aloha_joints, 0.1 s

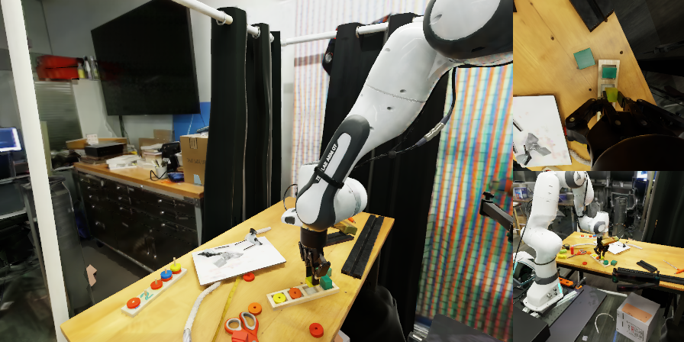R joints -11 19 2 -139 -1 157 -74, 483 -69 56, -1 0 -100, -91 41 1, 26. Camera 118 473 539, 72 -65 -24, -68 -73 -3
[-0.185, 0.331, 0.036, -2.418, -0.019, 2.739, -1.285, 0.32]

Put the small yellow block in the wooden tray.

[-0.183, 0.392, 0.034, -2.395, -0.022, 2.779, -1.283, 0.00]
